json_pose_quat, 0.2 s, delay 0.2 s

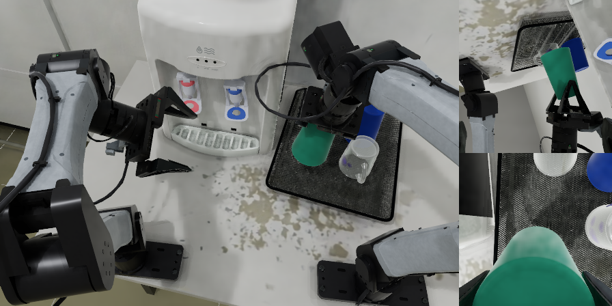R 254 -116 167, 40 1 -92, -16 -98 -8, 62. L 150 132 208, 20 -79 -59, 96 3 29, 98. Camera -223 15 719, 57 6 -82, 11 -99 0
{"right": {"position": [0.254, -0.116, 0.167], "rotation": [0.021, -0.976, 0.087, -0.201], "gripper": 0.062}, "left": {"position": [0.150, 0.132, 0.208], "rotation": [0.404, 0.664, 0.593, -0.211], "gripper": 0.098}}

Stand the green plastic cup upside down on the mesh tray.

{"right": {"position": [0.251, -0.127, 0.149], "rotation": [-0.009, -0.979, 0.086, -0.183], "gripper": 0.057}, "left": {"position": [0.151, 0.132, 0.208]}}
